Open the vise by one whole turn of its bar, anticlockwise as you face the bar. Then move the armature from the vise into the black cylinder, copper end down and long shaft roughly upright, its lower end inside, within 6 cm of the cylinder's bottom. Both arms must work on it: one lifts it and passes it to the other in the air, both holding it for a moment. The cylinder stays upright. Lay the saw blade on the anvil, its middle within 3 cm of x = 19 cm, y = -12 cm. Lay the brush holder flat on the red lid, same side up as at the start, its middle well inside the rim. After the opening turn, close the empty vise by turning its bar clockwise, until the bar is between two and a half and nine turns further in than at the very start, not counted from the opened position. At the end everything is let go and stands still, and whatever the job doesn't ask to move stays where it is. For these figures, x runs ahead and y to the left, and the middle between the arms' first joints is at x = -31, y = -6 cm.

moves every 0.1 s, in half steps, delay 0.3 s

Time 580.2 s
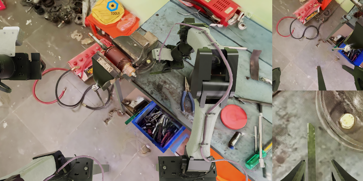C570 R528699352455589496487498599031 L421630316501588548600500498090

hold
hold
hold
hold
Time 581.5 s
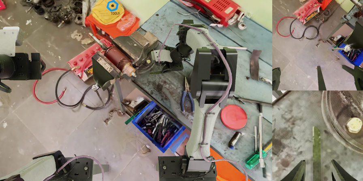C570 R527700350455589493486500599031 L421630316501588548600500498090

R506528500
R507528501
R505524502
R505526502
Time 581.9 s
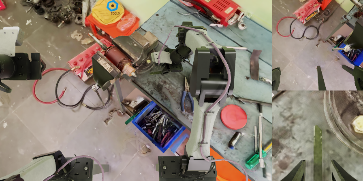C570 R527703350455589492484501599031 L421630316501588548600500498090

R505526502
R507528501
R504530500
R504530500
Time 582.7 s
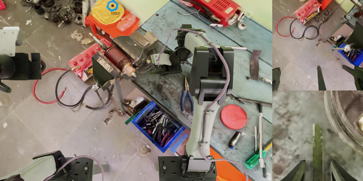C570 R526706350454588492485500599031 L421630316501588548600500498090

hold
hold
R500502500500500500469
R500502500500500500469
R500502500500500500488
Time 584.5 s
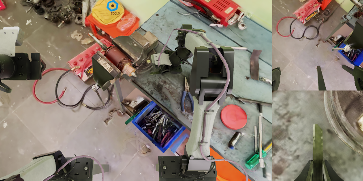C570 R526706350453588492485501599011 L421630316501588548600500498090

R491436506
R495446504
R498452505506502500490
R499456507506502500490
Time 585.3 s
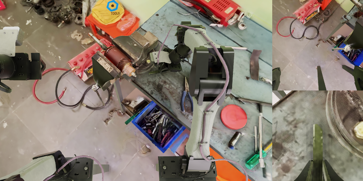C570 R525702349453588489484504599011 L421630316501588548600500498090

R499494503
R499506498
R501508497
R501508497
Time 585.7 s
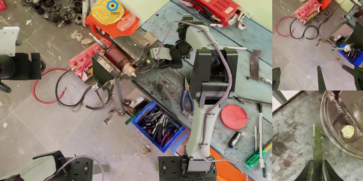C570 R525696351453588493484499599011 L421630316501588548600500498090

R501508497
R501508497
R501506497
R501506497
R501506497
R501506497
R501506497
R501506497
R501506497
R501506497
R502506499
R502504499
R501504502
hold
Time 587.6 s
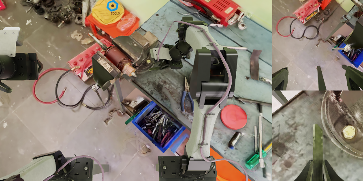C570 R525696350454588492485501599011 L421632316501588548600500497050

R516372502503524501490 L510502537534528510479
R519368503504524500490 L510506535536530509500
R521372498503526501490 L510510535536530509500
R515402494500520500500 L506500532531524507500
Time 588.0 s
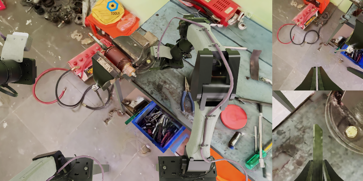C570 R525689348454588491492506599011 L422637318503584554599504487001

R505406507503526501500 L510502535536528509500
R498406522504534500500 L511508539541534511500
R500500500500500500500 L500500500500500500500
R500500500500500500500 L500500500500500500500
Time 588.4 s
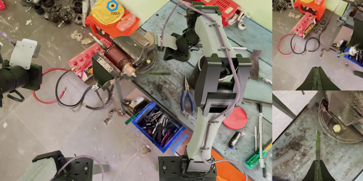C570 R527675349453588497502505600000 L423642320508579561597509476000

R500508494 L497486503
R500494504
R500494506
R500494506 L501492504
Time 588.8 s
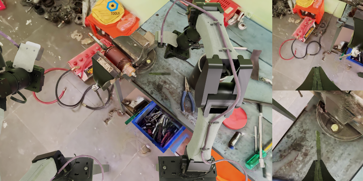C570 R528673349454589498508507599000 L423645321510577563595511472000

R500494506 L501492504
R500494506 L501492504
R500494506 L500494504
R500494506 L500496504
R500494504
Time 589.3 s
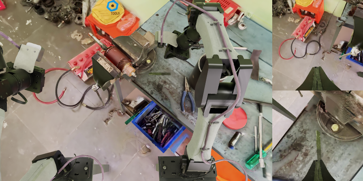C570 R528673349454589498508507599000 L423646320510577563595511472000

hold
hold
hold
hold
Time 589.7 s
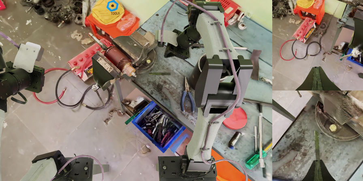C570 R528672350454589499508506599000 L423645321510576564595512472000

R499510503503498501530
R499520509506498500530
R497546510509496501520
R496570506511496500500
R494586502511494500500
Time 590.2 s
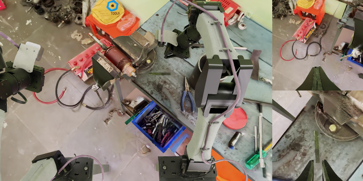C570 R528672350454589499508505600019 L423645321510576564595512472000

R494584507513494499500
R494554513514494499500
R494550511513494499500
R494552507511496500500
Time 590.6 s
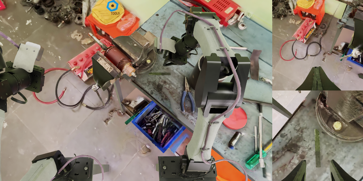C570 R527684349454589499506504600030 L423645321510576564595512472000

R496558500506496500500
R495554498
R496544500
R494538496
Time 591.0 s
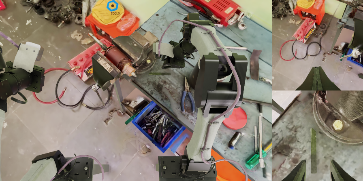C570 R527690350454589502504500600030 L423645321510576564595512472000

R495534493500496500500
R494534491
R496534491
R496530489
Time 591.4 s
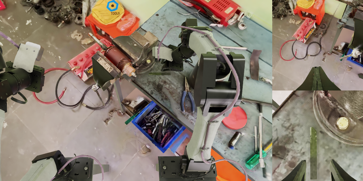C570 R527695350454589503503498600030 L423645321510576564595512472000

R495526487
R497524486496498500500
R495520487
R496516489
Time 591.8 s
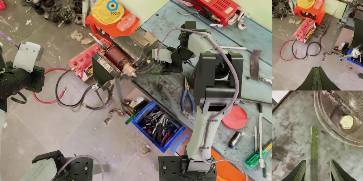C570 R527698349454589503502498600030 L423645321510576564595512472000

R496514491
R496512491
R498512490
R498512490
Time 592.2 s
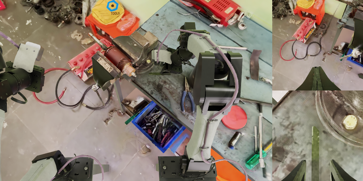C570 R526698349454589502502499600030 L423645321510576564595512472000

R500510494
R499508498
hold
hold
hold
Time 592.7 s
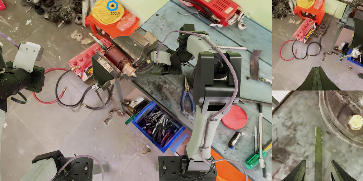C570 R526700347454589500502501600030 L423645321510576564595512472000

hold
hold
R501506502502502499500
R500512504
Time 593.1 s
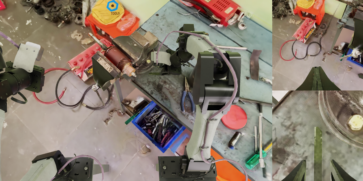C570 R526700348454589500501500600030 L423645321510576564595512472000

R500522504
R498524505
R499522503
R501520502499500498500
R503516501
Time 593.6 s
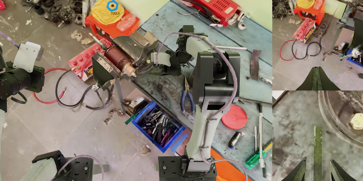C570 R526702348454589501501499600030 L423645321510576564595511472000

R503514501499502496500
R504514499
R503516497497502497500
R503514497
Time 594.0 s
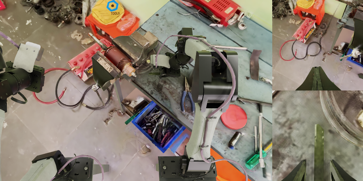C570 R526706347455589500501500600030 L423645321510576564595511472000

R503514497
R502516495
R502516495
R502516495
R502516495
R502516495
R502516495
R502516495
R502516495
R502516495
R502516495
R502516495
R502516495495502498470
R502516495495502498470
R504516499497502497488
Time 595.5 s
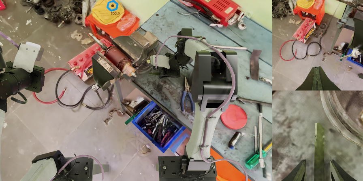C570 R526706347455589500501500600030 L423645321510576564595511472000

R504514499497502497490
R504514499497502497490
R504514499497502497490
R504514499
R504514499
R504514499
R504516499
R504514499
R504514499
R504514499
R504514499
R506500493495504498490 L503500507508506503500
R506484489493506499490 L504500516515514505500
R509456486490510497490 L507506523523520508500
R512426482488514498490 L509502527530526510500
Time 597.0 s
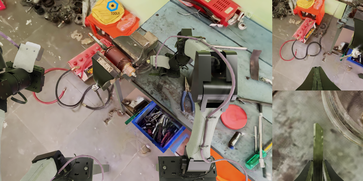C570 R526706347455589500501501600011 L423645321510576564595511472000

R514404481490514497490 L507498529533526513500
R515378494497516499490 L506496530533526513500
R515362505504516500490 L503498529535526512500
R515358505504516500490 L502502527533526513500
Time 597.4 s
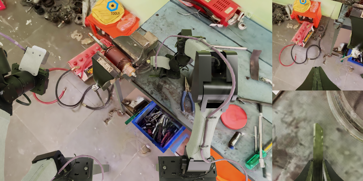C570 R526704343456590495504508600011 L426650322516572567592515463000

R515388500503514501490 L501496523528520510500
R516390496501516502490 L503494525530520511500
R517388493499516503490 L503496525532522511500
R517374495501518502490 L503506523532524511500
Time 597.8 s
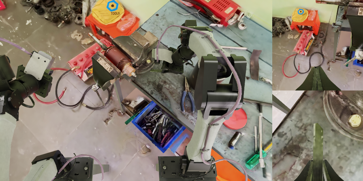C570 R527691345456590498508506599011 L427654324521567571587521455000

R514386499504514500490 L502496521528520510500
R507386508507520501490 L503498525530522511500
R500388517507524501490 L507506527534528514500
R499400520509524501490 L503512523529524512500
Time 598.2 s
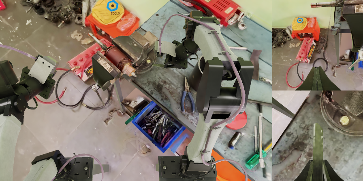C570 R529678345456590500514507599011 L428658326527560576581528449000

R483416533512528502490 L505518524533528513500
R468434539510532503490 L507514527538532515500
R447444551510536503490 L509526529543538517500
R435448565512538502490 L510530530549542519500
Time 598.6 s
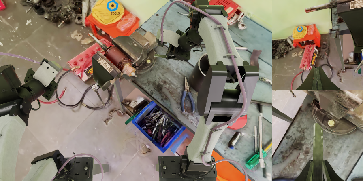C570 R529669349457590506522505597011 L429662328533554578575536444000

R434458572512542502490 L513528532551544520500
R437470573508544503490 L513524532556546521500
R439480574508544503490 L515520531556546523500
R440482576508542503490 L514522529556546521500
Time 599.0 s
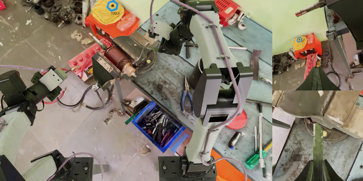C570 R520665354458590513535503594011 L431672330544546577563545437000

R441484578510538503490 L516526524556546521500
R442484575512532504490 L515532522555546519500
R458490562512524504490 L513532523555546519500
R470494549512518504490 L510528526555546519500
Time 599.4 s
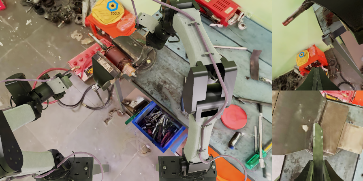C570 R508666364462591519552503586011 L434683334559534573544561435000

R487494538512512504490 L510530526551542519500
R496494532512508504490 L513540521545538516500
R496500523510506504490 L521554509536532514500
R498508516508504503490 L530562501529528512500
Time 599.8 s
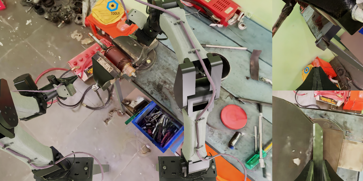C570 R502670368464591523558502582011 L436691337571527565529574439000

R498506512506504504490 L536564494523524510500
R500508506 L540564493521524509500
R501508504 L538566493518522508500
R503508501 L536566494516520507500
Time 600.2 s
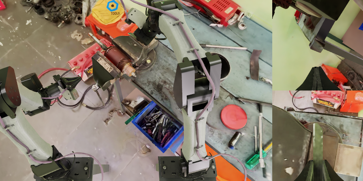C570 R502671371463589527559500581011 L439702339579523557514584447000

R503508501 L526546494513514506500
R501508502 L521536494508512503500
R503508501 L517530493507510501500
R503508501498502501514 L513526495504508499500
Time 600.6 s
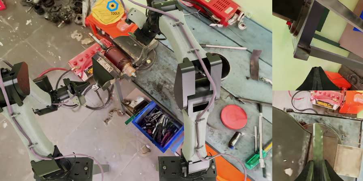C570 R502671371463589528559500581011 L444712338583523551507587450000

R503506501498502501514 L512520491499506498500
R503504501498502501512 L507510491
R502502499 L504504494
R502496499 L504504494
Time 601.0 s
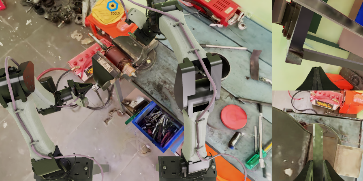C570 R501671371463589528559499581018 L447716338584523549503588453000

R502488499 L504504494
R502476499 L504506494
R501466502 L504506494
R501460502 L504506494
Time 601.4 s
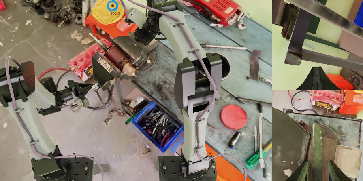C570 R501671371463589528559499581024 L447716338585523548502589454000

R500460504 L502504495
R500458506
R500460506
R499460509
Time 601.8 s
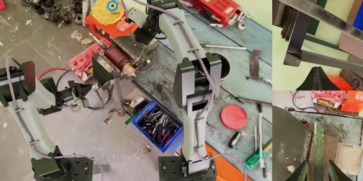C570 R502669370464590525559501580024 L447717338585522547503588453000

R499458509505502502500
R499460509505502502500
R499466509
R500472506
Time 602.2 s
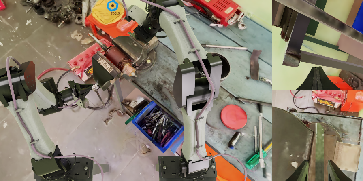C570 R502666370464590525559501580024 L447717337585522547503588453000

R499476509
R499478509505502502500
R499476509505502502500
R500476511507502501500
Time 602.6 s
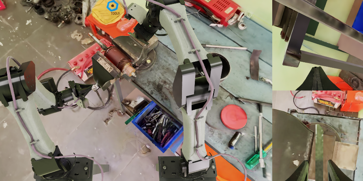C570 R502665370464590525559502580024 L447717337585522547503588453000

R500478511507502501500
R500486506
R500488504
R500490504
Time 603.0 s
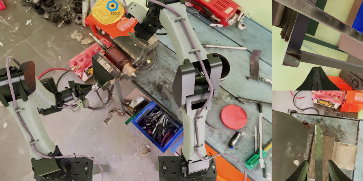C570 R502663371464590526559501580024 L447717337585522547503588453000

R500490504
R501492502
R501494502
R500496500
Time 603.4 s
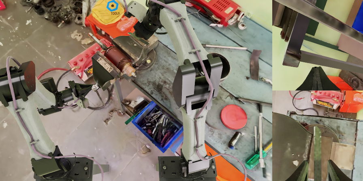C570 R502663371464589526560501580024 L447717337585522547503588453000

R500496500
R500496500
R500496500
hold
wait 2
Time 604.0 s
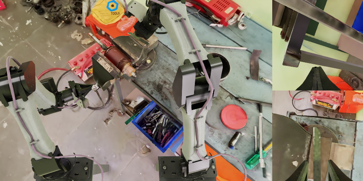C570 R502663372464589527560500580024 L447717337585522547503588453000

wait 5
L508506499503502503500
L517514495506504504500
L533526476505508507500
L546534460503512507500
L542530459503510507500
L544522459503510507500
L545512456505512507500
L546508454503514503500
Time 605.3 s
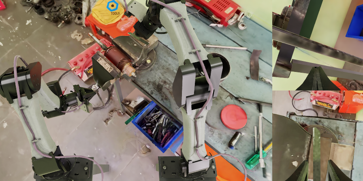C570 R502662372464589527560500580024 L453721331588523542500587451000

L556502441501518502500
L561496437501522502500
L559490438503522503500
L559476444507520506500
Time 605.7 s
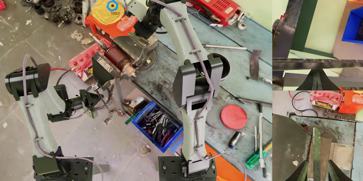C570 R502662371464589527560500580024 L460723326589525537494588454000

L557462454512518508500
L555440465520514511500
L554424478526512511500
L546412490530508510500
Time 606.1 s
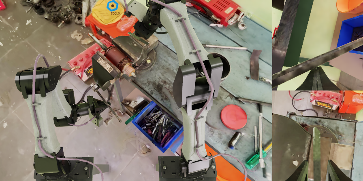C570 R502662371464589527560500580024 L468723315592528528487588453000

L541406501533508506500
L534396510532504500500
L530390516529502493500
L521386526519494484500
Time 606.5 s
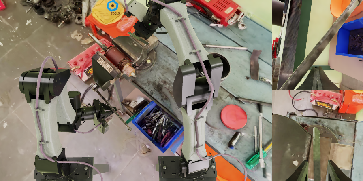C570 R502662371464589527560500580024 L476714307591534523476589461000

L516380535511488478500
L508380542498482473500
L504376548490476470500
L500386548483474468500
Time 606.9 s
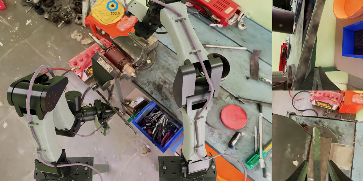C570 R502662371464589527560500580024 L479702305592532524479590463000

L496390545481476469500
L491392547480476471500
L484392547475476471500
L477392550475476471500
